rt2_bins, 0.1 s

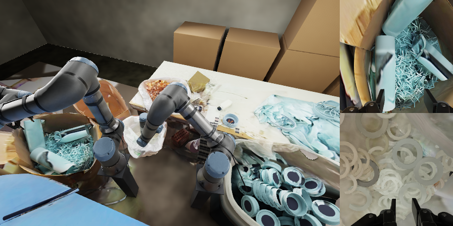R 333 210 -217, -4 8 -100, -86 -51 0, 28. L 90 854 202, 5 17 -98, 97 -26 1, 62. Camera -351 -112 952, 66 10 -74, 15 -99 0

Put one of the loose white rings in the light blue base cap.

0 128 128 127 128 128 128 172 128 128 128 128 128 128 74
